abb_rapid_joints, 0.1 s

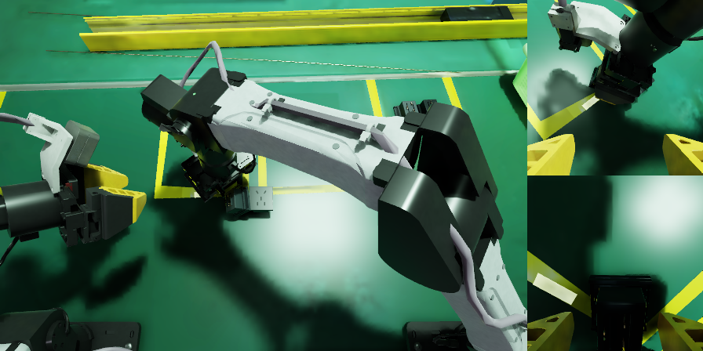R joints 56 137 116 -65 2 17, 275 88 31, 7 5 -100, 63 -78 0, 53. L joints 4 48 34 -44 47 18, 204 201 159, 41 -70 -58, -59 -69 42, 57. Camera 52 13 563, 39 0 -92, 0 -100 0
T_ROB_R: MoveAbsJ [55.6,136.7,116.3,-64.7,2.2,16.9], vmax, fine, tool0;
T_ROB_R: g_MoveTo 53.2;
T_ROB_L: MoveAbsJ [3.5,48.0,34.5,-44.2,47.1,18.2], vmax, fine, tool0;
T_ROB_L: g_MoveTo 56.9;

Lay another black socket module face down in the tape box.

T_ROB_R: g_MoveTo 49.2;
T_ROB_L: g_MoveTo 57.3;
